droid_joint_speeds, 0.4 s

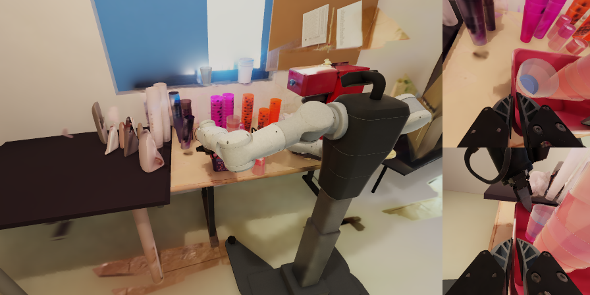R joints -65 -109 37 -70 -18 31 37, 325 371 104, 12 84 -53, 99 -6 13, 4. L joints 150 -16 -135 -95 -75 40 -13, 374 498 103, 54 -12 -83, -5 -99 12, 4. Camera -604 646 788, 82 -17 -54, -21 -98 0

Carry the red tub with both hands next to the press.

[0.04, 0.02, 0.01, -0.20, 0.01, 0.19, 0.09, 1.00, -0.02, -0.09, -0.22, -0.12, 0.04, 0.25, -0.01, 1.00]
